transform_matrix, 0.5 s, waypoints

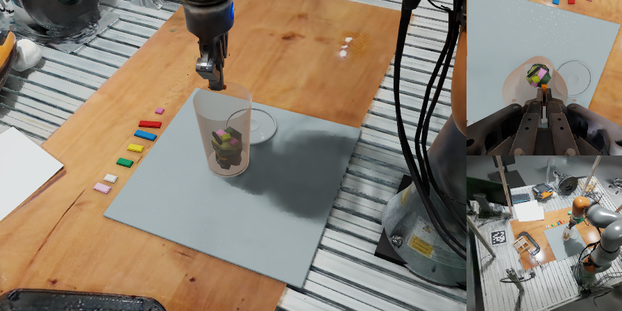R 426 4 194, 0 -1 -100, 28 -96 1, 6. Camera 67 565 739, 35 -57 -74, -89 -46 -6
matrix: 0.961 0.275 -0.003 0.426 0.275 -0.961 -0.007 0.004 -0.004 0.006 -1.000 0.194; gripper: 0.006

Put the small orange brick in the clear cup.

matrix: 0.960 0.281 -0.001 0.410 0.281 -0.960 -0.006 0.016 -0.003 0.005 -1.000 0.194; gripper: 0.000
